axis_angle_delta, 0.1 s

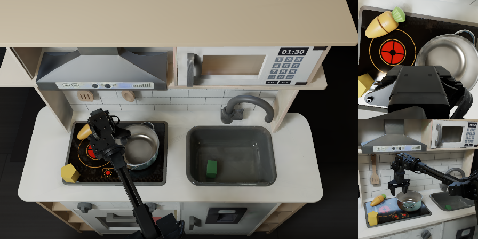R 371 154 94, 19 2 -98, 8 -100 0, 42. Camera 0 1 842, 49 -2 -87, -6 -100 -1

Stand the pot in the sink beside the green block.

position: 0.0 0.1 -1.7; rotation: 0.21 -0.98 0.04 0.2; gripper: 4.2
